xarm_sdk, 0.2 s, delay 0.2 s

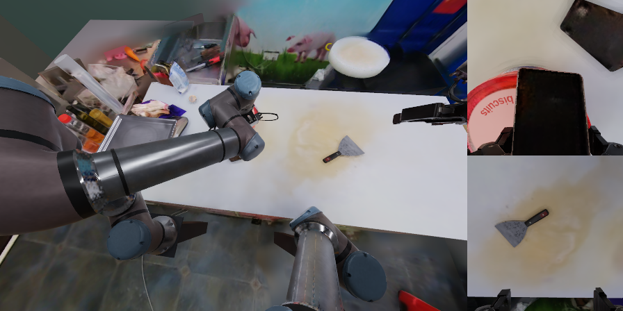R 382 -407 415, 48 3 -88, -4 100 2, 88. L 547 65 151, 32 16 -93, -64 76 -9, 80. Camera 96 0 743, 39 9 -91, 12 -99 -5
right.set_servo_cartesian([381.6, -406.6, 415.2, 178.9, 28.8, -178.5])
right.set_gripper_position(850)
left.set_servo_cartesian([546.8, 65.4, 150.9, -174.7, 20.5, -138.1])
left.set_gripper_position(779)

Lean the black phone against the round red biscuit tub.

left.set_servo_cartesian([513.3, 67.5, 121.6, -174.2, 36.5, -170.1])
left.set_gripper_position(383)
